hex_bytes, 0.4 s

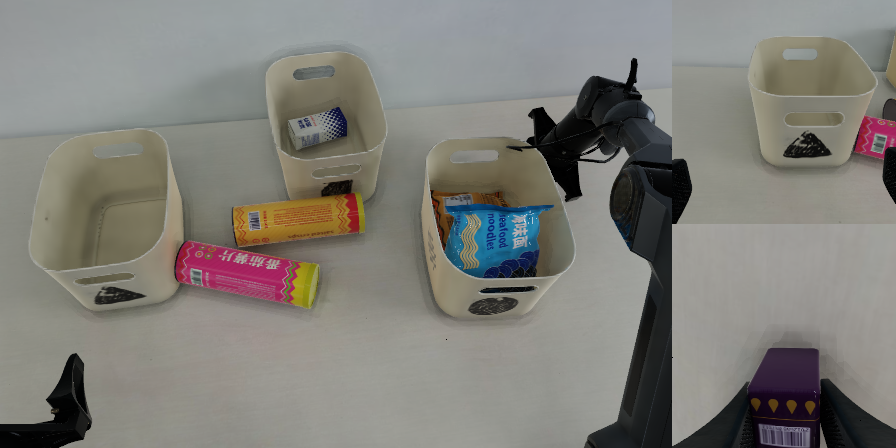R 350 694 597, -7 96 27, 25 28 -93, 34. L -333 537 178, -14 29 95, 98 -7 16, 105. Camera 728, 0 82 57, 100 0 0

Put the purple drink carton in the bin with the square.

8756D46D78CA81E80DFFF800800800800800800000
